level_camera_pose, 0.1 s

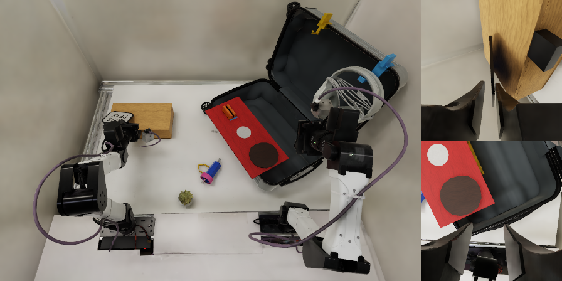R 313 643 379, -4 71 70, 100 0 5, 45. L -371 824 580, -1 41 91, 0 91 -41, 14. Camera 950, 1 86 52, 100 -2 0
R578661345496571570600500505045 L407706395499541591500591459014

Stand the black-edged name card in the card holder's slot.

L408704395500542591499591458014
